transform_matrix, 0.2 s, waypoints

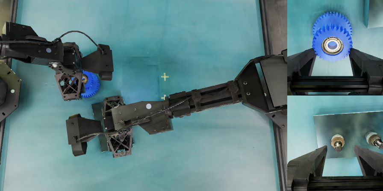R -112 70 79, -3 14 -99, 98 20 0, 47. L 35 186 76, 1 -2 -100, -99 -12 -1, 54. Camera -173 11 805, 22 -3 -98, 1 -100 3
right matrix: -0.198 0.980 -0.032 -0.112 0.969 0.201 0.144 0.070 0.147 -0.002 -0.989 0.079; gripper: 0.047
left matrix: 0.117 -0.993 0.009 0.035 -0.993 -0.118 -0.018 0.186 0.019 -0.006 -1.000 0.076; gripper: 0.054

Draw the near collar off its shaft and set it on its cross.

right matrix: -0.208 0.977 -0.039 -0.118 0.963 0.211 0.169 0.075 0.174 -0.003 -0.985 0.076; gripper: 0.046
left matrix: 0.124 -0.992 0.004 0.036 -0.992 -0.124 0.006 0.188 -0.005 -0.005 -1.000 0.067; gripper: 0.014
